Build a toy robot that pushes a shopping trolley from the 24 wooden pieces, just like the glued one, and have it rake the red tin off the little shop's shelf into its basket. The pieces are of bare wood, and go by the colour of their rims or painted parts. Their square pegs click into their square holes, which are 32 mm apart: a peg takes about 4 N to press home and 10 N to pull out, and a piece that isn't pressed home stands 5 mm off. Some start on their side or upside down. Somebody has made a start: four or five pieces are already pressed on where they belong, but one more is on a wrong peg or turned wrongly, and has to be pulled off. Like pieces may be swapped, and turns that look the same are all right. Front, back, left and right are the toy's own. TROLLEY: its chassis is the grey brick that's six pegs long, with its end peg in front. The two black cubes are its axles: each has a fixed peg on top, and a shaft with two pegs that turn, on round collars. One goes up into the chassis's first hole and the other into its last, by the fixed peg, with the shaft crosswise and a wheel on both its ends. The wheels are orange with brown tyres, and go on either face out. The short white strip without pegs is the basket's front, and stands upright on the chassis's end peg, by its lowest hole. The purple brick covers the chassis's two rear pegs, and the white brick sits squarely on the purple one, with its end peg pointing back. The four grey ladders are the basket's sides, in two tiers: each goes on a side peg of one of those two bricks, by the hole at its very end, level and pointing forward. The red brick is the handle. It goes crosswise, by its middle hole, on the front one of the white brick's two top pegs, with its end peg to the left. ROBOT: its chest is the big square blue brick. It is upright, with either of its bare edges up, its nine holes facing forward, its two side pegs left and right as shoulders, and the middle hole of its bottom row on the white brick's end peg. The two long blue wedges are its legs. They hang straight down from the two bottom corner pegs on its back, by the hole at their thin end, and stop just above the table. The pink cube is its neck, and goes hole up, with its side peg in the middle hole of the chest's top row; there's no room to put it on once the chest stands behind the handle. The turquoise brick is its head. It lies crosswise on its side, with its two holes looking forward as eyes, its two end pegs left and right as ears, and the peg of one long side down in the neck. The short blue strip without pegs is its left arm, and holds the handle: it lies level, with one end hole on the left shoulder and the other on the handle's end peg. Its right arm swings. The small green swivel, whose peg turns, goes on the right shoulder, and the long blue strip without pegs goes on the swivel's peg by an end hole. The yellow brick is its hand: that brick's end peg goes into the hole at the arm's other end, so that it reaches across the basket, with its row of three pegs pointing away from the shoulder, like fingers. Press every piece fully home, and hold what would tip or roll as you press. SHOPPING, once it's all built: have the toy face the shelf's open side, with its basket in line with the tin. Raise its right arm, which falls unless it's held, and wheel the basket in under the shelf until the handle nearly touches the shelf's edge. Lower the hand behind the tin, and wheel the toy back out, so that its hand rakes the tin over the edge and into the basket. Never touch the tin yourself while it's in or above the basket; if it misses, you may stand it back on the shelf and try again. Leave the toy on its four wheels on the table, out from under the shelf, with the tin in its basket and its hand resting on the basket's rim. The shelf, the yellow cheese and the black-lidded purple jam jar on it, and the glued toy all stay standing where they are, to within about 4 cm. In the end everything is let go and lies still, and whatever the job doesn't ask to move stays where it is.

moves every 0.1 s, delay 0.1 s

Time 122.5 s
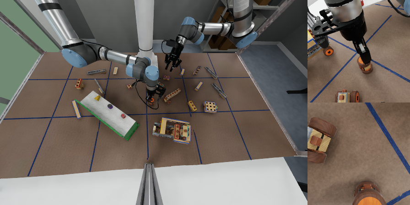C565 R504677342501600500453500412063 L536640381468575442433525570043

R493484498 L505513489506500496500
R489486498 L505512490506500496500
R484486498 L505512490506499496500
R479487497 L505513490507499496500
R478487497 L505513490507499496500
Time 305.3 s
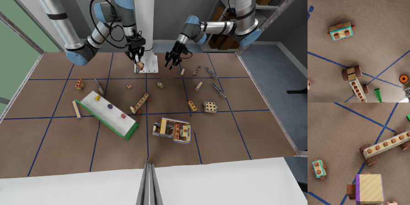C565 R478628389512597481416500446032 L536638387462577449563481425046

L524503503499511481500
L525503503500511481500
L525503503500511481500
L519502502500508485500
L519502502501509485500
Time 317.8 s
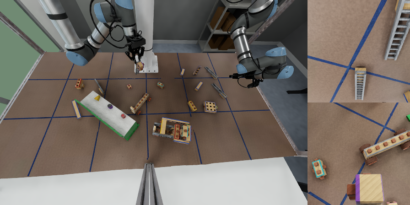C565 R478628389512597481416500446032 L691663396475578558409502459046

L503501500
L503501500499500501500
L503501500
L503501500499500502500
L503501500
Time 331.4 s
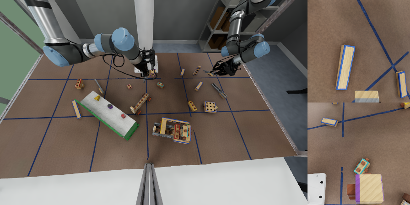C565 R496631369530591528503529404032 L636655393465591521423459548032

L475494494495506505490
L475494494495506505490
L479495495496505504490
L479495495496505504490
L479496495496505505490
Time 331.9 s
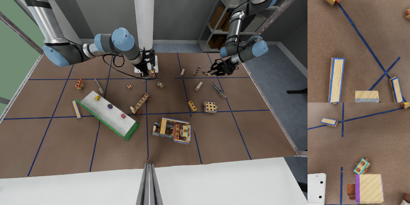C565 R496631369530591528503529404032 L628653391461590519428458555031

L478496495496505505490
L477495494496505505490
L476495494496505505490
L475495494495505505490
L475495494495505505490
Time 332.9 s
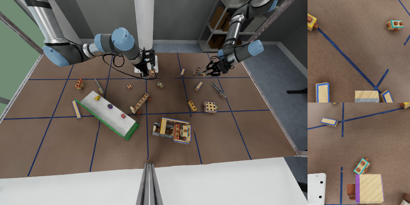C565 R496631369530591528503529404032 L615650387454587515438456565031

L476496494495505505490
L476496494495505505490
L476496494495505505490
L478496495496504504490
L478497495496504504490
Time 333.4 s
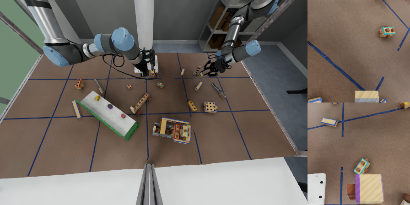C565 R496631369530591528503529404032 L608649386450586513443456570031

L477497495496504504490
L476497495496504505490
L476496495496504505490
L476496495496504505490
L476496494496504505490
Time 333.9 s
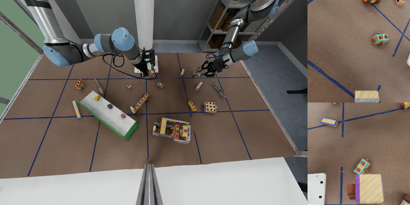C565 R496631369530591528503529404032 L601648384447584512448456574031

L475496494496504505490
L477497495496504504490
L477497495496504504490
L477497495496504504490
L477497495496504505490
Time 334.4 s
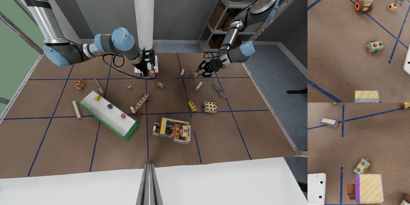C565 R496631369530591528503529404032 L594647382443581511454457578031

L476497495496504505490
L476497495496503505490
L475497496497503505490
L475497496497503505490
L477497496497503504490
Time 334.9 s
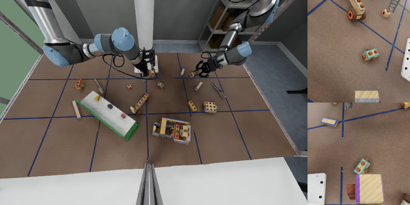C565 R496631369530591528503529404032 L586646381439579510459458581031

L477497496497504504490
L477497496497504504490
L476497496496504505490
L476497496496503505490
L475496495496503505490
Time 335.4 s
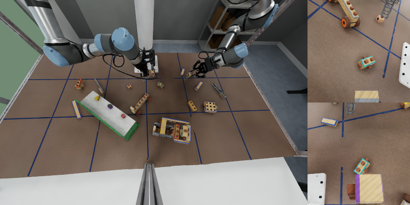C565 R496631369530591528503529404032 L580645380436576510464459584031

L475496495497503505490
L475496495497503505490
L477497496497503504490
L477497496497503504490
L477497496497503504490
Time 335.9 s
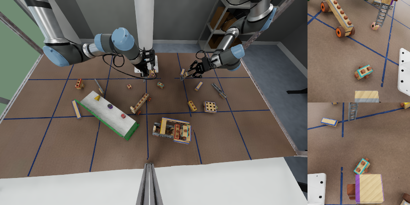C565 R496631369530591528503529404032 L573643379433574510468460586031

L476497496497503504490
L476497496497503505490
L475497496497503505490
L475497496497503505490
L475497496497503505490
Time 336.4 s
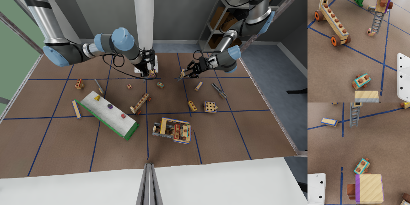C565 R496631369530591528503529404032 L566643377430571510473461588031

L477497497497503504490
L477497497497503504490
L477497497497503504490
L476497497497503504490
L475497496497503504490
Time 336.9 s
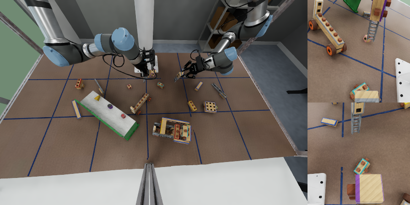C565 R496631369530591528503529404032 L559642376427568510478463590031

L475497496497503505490
L475497496497503505490
L475497496497503505490
L477497497498503504490
L477497497498503504490
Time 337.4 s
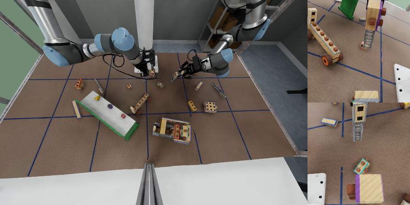C565 R496631369530591528503529404032 L552641375424565510482464592031

L477497497498502504490
L476497497498502504490
L475497497498502504490
L475497497498503504490
L475496497498503504490
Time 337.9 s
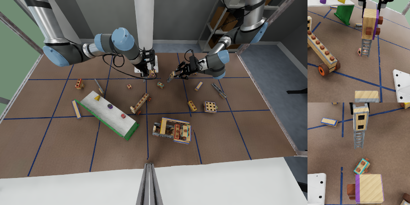C565 R496631369530591528503529404032 L545640374422562511486465593031

L475496497497503504490
L477497497498502504490
L477497497498502504490
L476497497498502504490
L476496496498502504490
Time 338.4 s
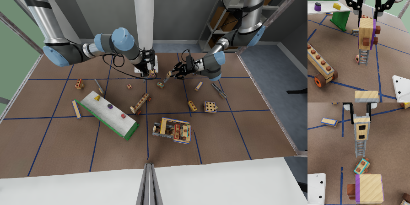C565 R496631369530591528503529404032 L538639373420559512490467594031

L476496497498502504490
L477496497498502504490
L479496497498502503490
L481497497498502503490
L482497498498502503490
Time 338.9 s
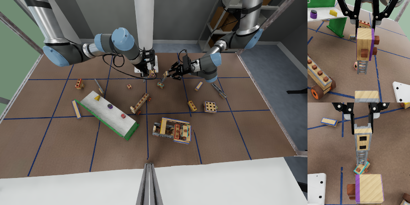C565 R496631369530591528503529404032 L531637372418556513493469595031

L484498498498502503490
L486498499
L488498499
L489498499
L490498499
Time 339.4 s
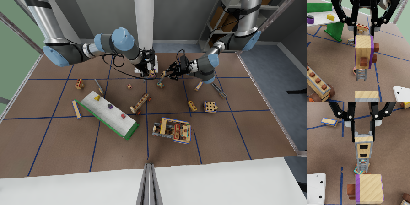C565 R496631369530591528503529404032 L527637372417555513495470595031

L490498499499501501490
L491499498
L492499499
L492499499500500502490
L493499499
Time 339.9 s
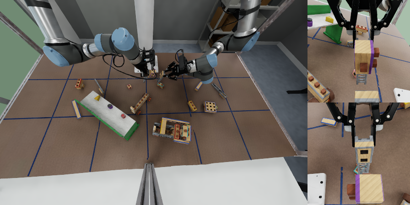C565 R496631369530591528503529404032 L525636371417554513496470595031

L494499499
L494499499
L495499500
L495499500499501501490
L495499500
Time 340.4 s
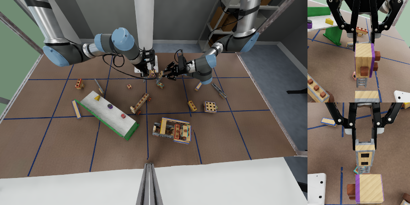C565 R496631369530591528503529404032 L523636371416553513496470595031

L495500500
L495500500
L495500500
L495499500
L495499500
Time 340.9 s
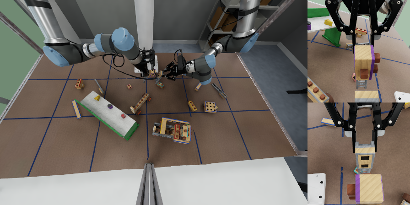C565 R496631369530591528503529404032 L522635371416553514497471596031

L495499499
L496500500
L497500500
hold
hold
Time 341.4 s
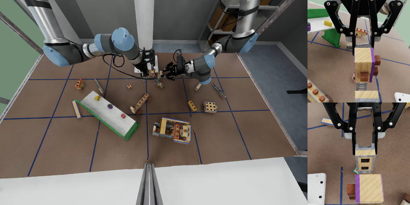C565 R496631369530591528503529404032 L521635370416553514497471596031

hold
L497500500500500501490
L496499499
L495499499
L494498499500500502490
L495498499
L495498499
L495498499
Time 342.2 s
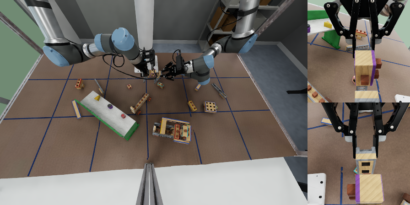C565 R496631369530591528503529404032 L519635370415551514498471596031

L495498500501500501490
L496499500
L496499500
L496499500
L496499500
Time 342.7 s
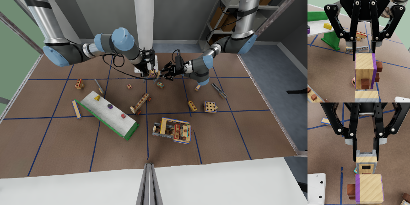C565 R496631369530591528503529404032 L518635370415551514498470595031

L496499500
L496499500
L496499500
L496499500
L497499500
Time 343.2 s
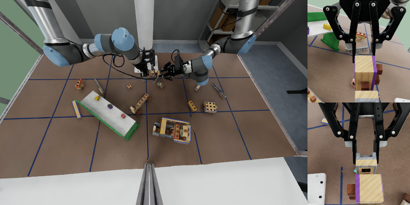C565 R496631369530591528503529404032 L516634370415551514498470595031

L498499500
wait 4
L500499500
L499499499
L498499499
L498499499
L497499499
L497500499
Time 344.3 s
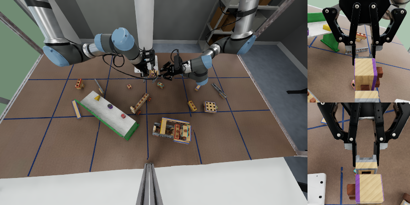C565 R496631369530591528503529404032 L515634370415550514498470595031

L497500499
L497500500
L497500500
L497499499
L498500499
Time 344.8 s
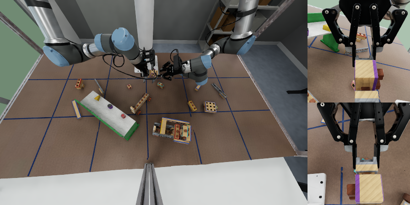C565 R496631369530591528503529404032 L515634370415551514498470595031

L498500500
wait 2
L499500500
L498500500
L497499499
L497499499
L497499499
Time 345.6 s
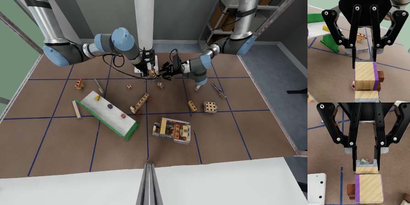C565 R496631369530591528503529404032 L514634370415551514498470595031

L496499499
L496499499
L496499499
L496499499
L496499500
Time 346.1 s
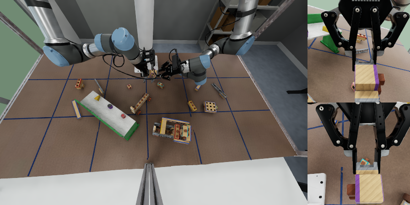C565 R496631369530591528503529404032 L512633369415551514498470595031

L497499500
L497499500
L497499500
L498499500
L498499500
L498499500
L498499500
L498498500
L498498500500500500514
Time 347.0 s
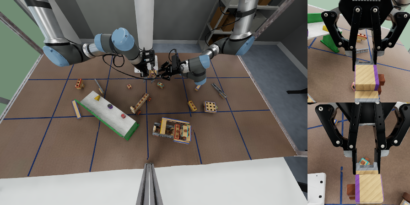C565 R496631369530591528503529404032 L512634369415551514498470595031

L498498500500500500510
L498498500500500500510
L498498500500500501510
L499499500500500501507
hold
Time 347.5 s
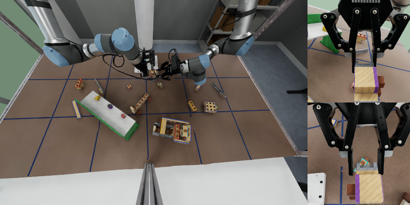C565 R496631369530591528503529404032 L512633369415551514498470595041

hold
hold
hold
hold
hold
